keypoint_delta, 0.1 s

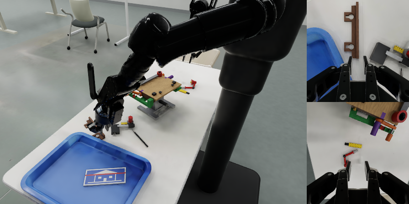R 174 472 988, -10 99 12, -91 -14 40, 32. L -201 621 635, -23 92 31, 79 -1 61, 26. Camera 677, 0 60 80, 100 -1 0

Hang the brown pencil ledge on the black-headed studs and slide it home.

R501500500495499502503500498 L497514504495500497502500502
